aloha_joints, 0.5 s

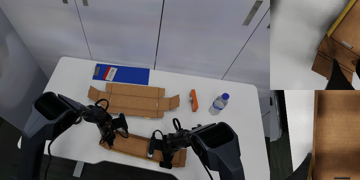R joints 33 136 -57 16 11 -73, 262 -109 15, 0 9 -100, 100 1 0, 94. L joints -28 126 -54 7 20 26, 285 160 61, 2 -1 -100, -86 -51 -1, 30. Camera 17 -16 958, 51 10 -85, 19 -98 0
[-0.485, 2.206, -0.950, 0.116, 0.349, 0.457, 0.30, 0.577, 2.381, -0.997, 0.286, 0.186, -1.269, 0.94]

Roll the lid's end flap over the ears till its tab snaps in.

[-0.437, 2.197, -0.945, -0.039, 0.382, -0.346, 0.00, 0.577, 2.381, -0.997, 0.286, 0.186, -1.269, 0.93]
